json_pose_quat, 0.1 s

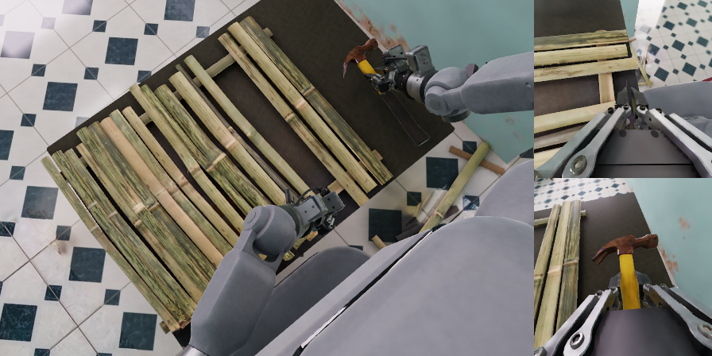R 408 -515 67, 64 -5 -77, -9 -100 0, 25. L 193 -216 55, -12 -63 -77, -99 17 1, 9. Camera 140 43 1157, 19 -15 -97, -62 -78 0
{"right": {"position": [0.408, -0.515, 0.067], "rotation": [0.013, 0.940, -0.041, 0.339], "gripper": 0.025}, "left": {"position": [0.193, -0.216, 0.055], "rotation": [0.262, 0.608, -0.718, 0.214], "gripper": 0.009}}

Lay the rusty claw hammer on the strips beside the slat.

{"right": {"position": [0.411, -0.517, 0.070], "rotation": [0.015, 0.938, -0.041, 0.344], "gripper": 0.000}, "left": {"position": [0.195, -0.219, 0.059], "rotation": [0.264, 0.606, -0.717, 0.220]}}
